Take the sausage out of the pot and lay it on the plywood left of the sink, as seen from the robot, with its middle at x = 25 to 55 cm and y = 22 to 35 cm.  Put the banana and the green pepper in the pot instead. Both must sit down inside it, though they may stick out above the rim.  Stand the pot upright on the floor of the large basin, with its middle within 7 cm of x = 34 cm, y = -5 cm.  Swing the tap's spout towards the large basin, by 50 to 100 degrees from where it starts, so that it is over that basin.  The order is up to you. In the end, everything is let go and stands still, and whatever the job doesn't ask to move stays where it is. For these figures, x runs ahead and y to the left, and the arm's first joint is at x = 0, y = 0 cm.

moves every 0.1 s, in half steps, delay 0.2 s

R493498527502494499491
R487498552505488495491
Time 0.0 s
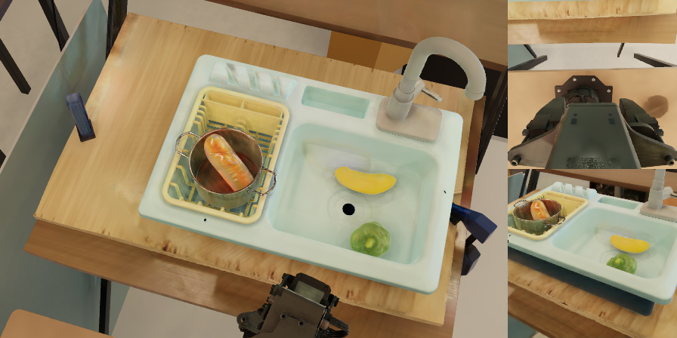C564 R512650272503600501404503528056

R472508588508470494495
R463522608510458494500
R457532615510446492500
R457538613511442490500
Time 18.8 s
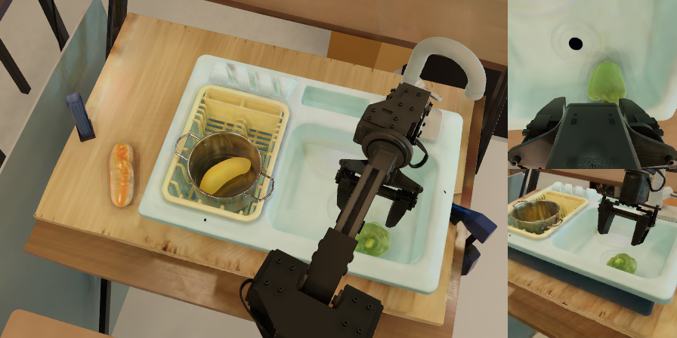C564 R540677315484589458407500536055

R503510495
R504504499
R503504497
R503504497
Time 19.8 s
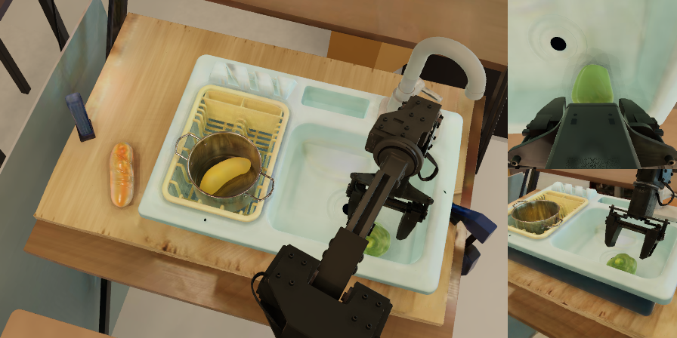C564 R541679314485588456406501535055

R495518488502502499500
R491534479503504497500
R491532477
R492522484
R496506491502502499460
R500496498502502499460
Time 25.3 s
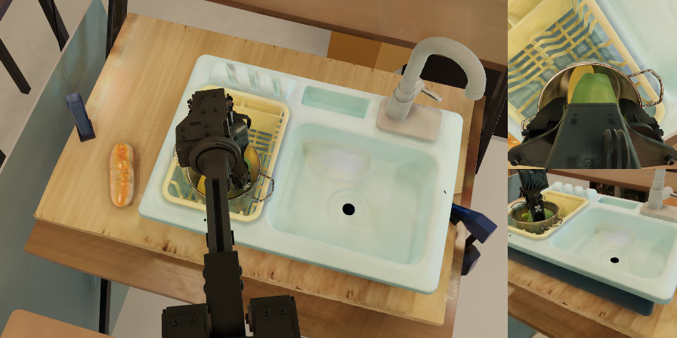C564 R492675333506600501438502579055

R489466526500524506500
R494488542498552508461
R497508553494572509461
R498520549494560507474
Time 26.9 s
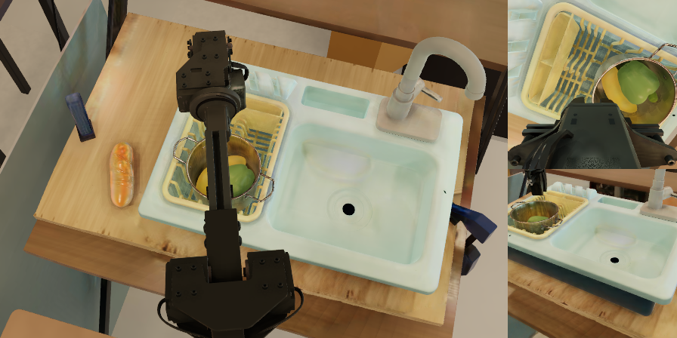C564 R490672346500600499484501599017

R501526496502510500505
R504556493502520499505
R504556493500514500500
R503542495
R502520499500500500478
R500510498500500500478
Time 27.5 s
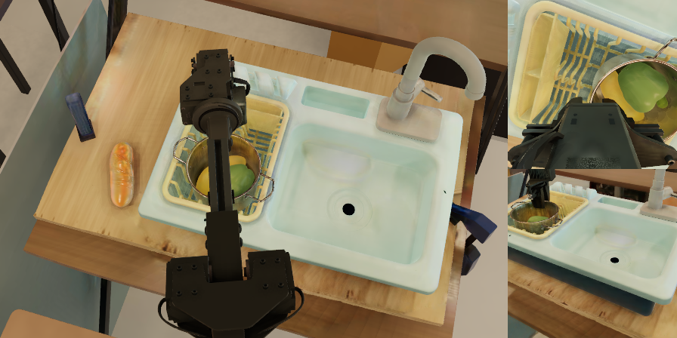C564 R490680345500600500494500600016

R500504498500500500490
R500504498500500500494
R500504498500500498494
R500504500500500498494
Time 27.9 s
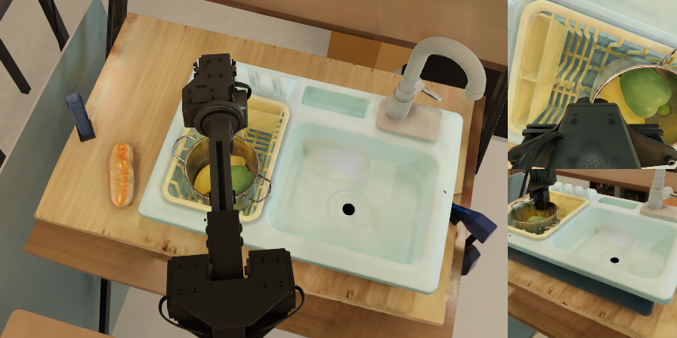C564 R490680345500600499494501600007

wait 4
R498468500502500500494
R500432500
R503404503504498499494
R505386503507498498494
R525400500507496498494
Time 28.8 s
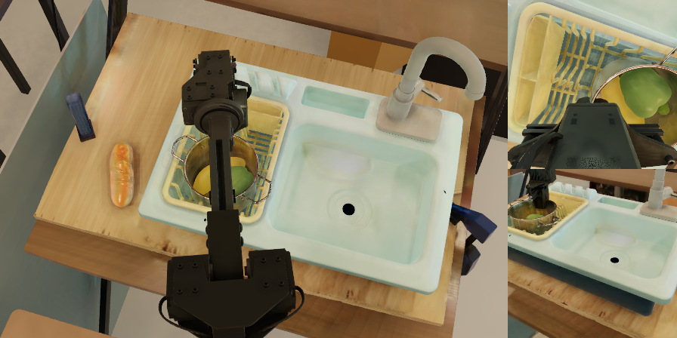C564 R490675344500600496495504600007

R544422497507494498494
R583452490
R615468483502502499494
R634492484
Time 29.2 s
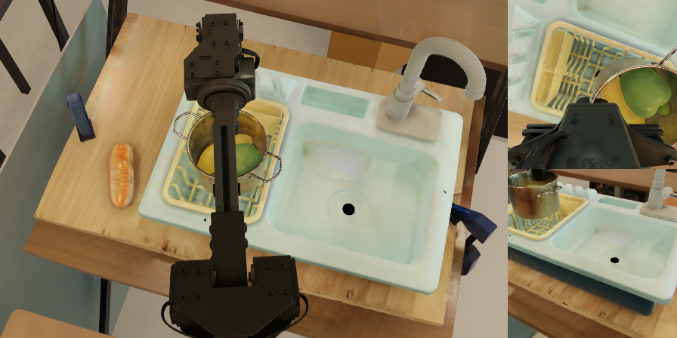C564 R496663344500600498491502600007

R636514484
R624540483
R611560484
R574572485498500501494
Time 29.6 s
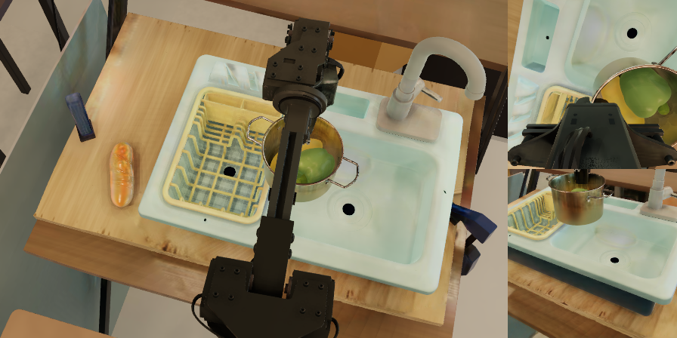C564 R523667342501600500492500600007

R546576489497500503494
R520558493
R509540496
R504522499
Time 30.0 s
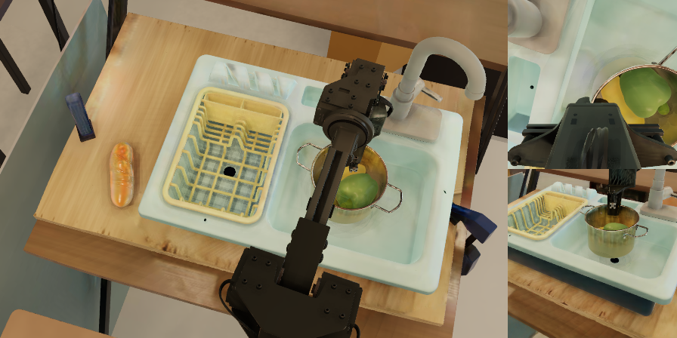C564 R532680340500600499493501600007

R502514499
R504504499
hold
hold
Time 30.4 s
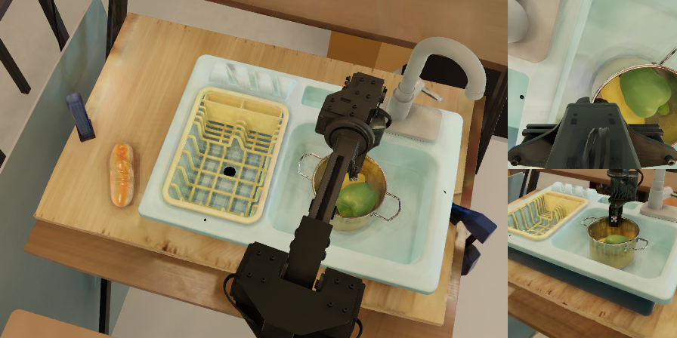C564 R532683340500600499493501600007

hold
R502500500502500500514
R502500500502500500514
R502500499500500502511
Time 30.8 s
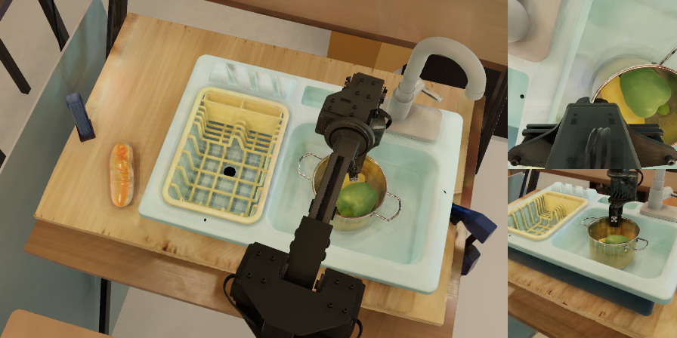C564 R532683340500600500493500600009

hold
hold
hold
hold
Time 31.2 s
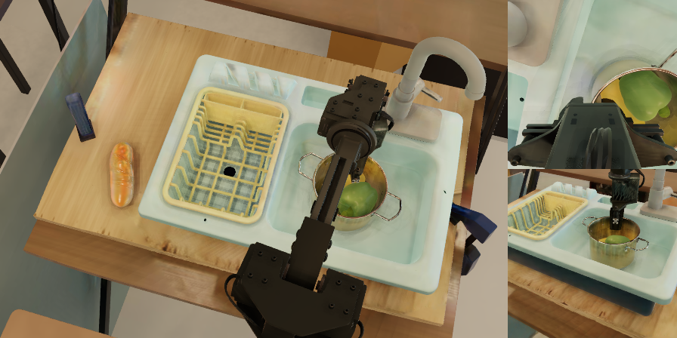C564 R533684340500600500493500600020

R498460501501494494500
R497422503504490491500
R504388507513476483480
R516362510519466472480
R532354512526458463492
R541360516529452460500
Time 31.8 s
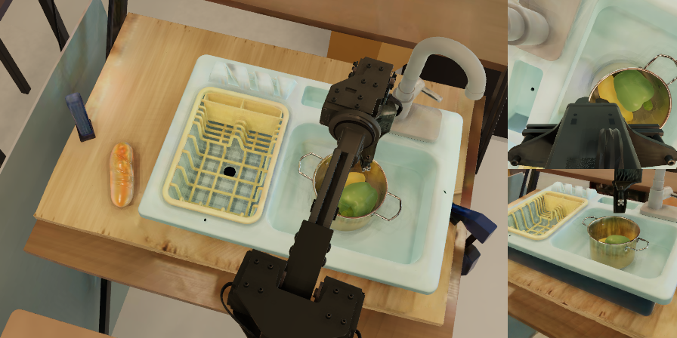C564 R537665341512599507475496597000

R550364521531450458500
R560368525534448455500
R572386534531448458500
R583402539528452462500
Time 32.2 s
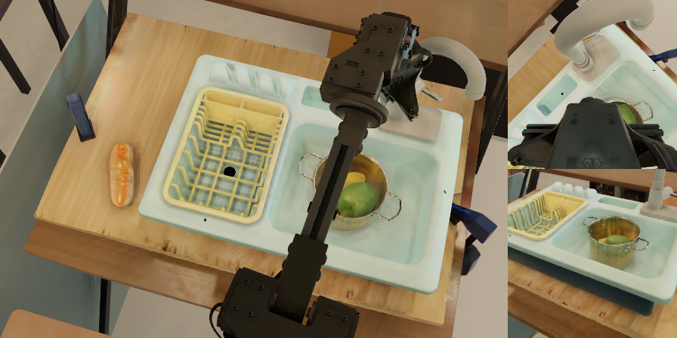C564 R544643346528591530440492580000

R590444545524464471500
R590490551516472477500
R566528541511480482500
R544550530509486488500
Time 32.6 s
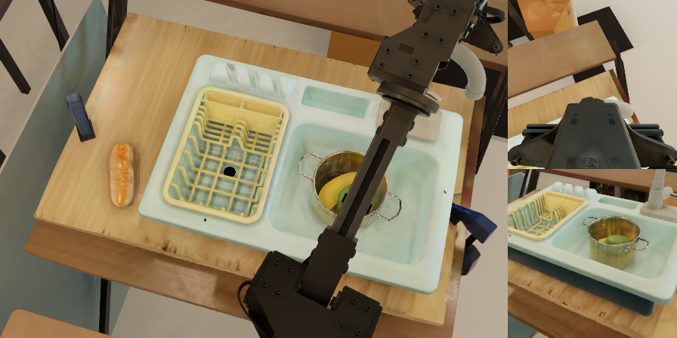C564 R560629354535576555417497556000

R517542515503492495500
R509526506
R504506501
R499494498
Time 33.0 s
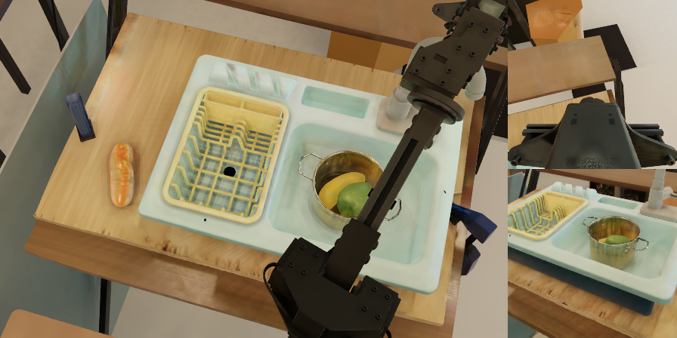C564 R567639360535572560414500551000

R499490498
R499490498
R499490498
R499490498
R499490498
R500494498
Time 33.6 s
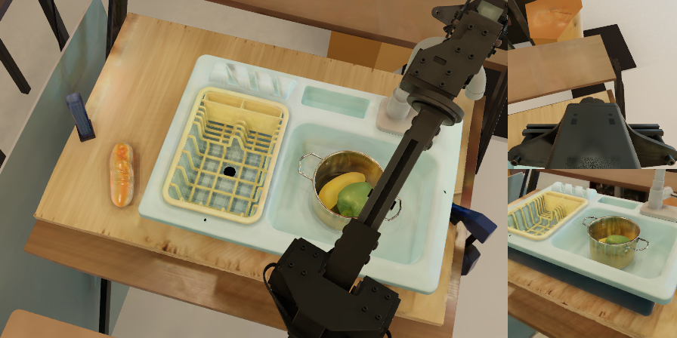C564 R567638360535572560414500551000

hold
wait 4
R497502481
R496502460
R486500447
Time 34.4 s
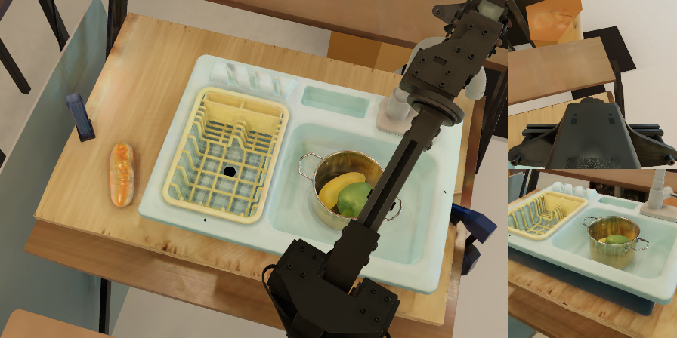C564 R566638359535572560414500550000

R481500446
R464508454
R451512463
R445510472
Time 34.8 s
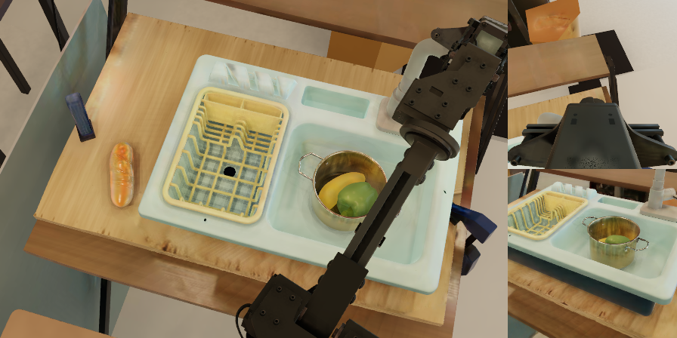C564 R564637349537569562414500552000

R441510481
R444508494
R451508504
R469506507
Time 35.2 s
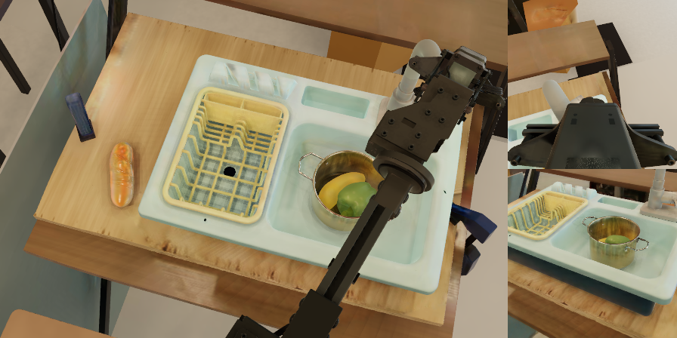C564 R556639343537571560415500553000

R480506507
R486506507
R488504505
R486506507
